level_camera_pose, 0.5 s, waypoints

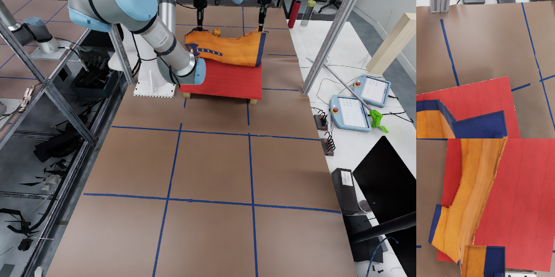R -42 614 1187, -3 100 0, -3 0 -100, 14. L 287 594 1144, -1 93 -37, -29 -36 -89, 12. Camera 979, 0 82 57, 100 0 0
R490654547497600500497500400014 L572649536499593463471464411012

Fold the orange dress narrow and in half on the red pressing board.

R488682522497600500497500400000 L568679510499595468471470409000
